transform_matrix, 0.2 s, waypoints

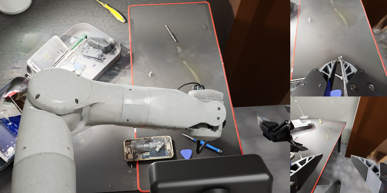R 354 -291 130, 78 24 -58, 29 -96 -2, 80. L 397 -87 43, 42 -6 -91, -14 -99 0, 9. Camera -38 73 910, 52 -3 -86, -6 -100 0
right matrix: 0.558 0.289 0.778 0.354 0.155 -0.957 0.244 -0.291 0.815 -0.016 -0.579 0.130; gripper: 0.080
left matrix: 0.897 -0.141 0.419 0.397 -0.126 -0.990 -0.064 -0.087 0.424 0.004 -0.906 0.043; gripper: 0.009

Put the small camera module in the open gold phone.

left matrix: 0.896 -0.142 0.421 0.391 -0.126 -0.990 -0.065 -0.076 0.426 0.006 -0.905 0.043; gripper: 0.005
